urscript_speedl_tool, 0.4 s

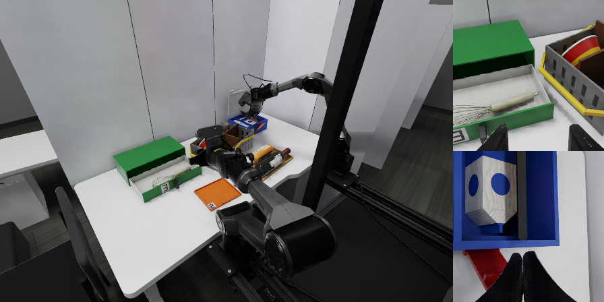R 162 506 1174, 11 68 72, 58 -63 51, 0. L -69 417 630, -37 41 83, 91 0 41, 34. Camera 662, 0 54 84, 100 0 0

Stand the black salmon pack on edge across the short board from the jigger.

speedl(in_tool([-0.004, 0.003, 0.089, 0.02, 0.15, 0.01]), a=5) # right
rq_move(178) # right
speedl(in_tool([0.000, 0.000, 0.000, 0.00, 0.00, 0.00]), a=5) # left
rq_move(165) # left
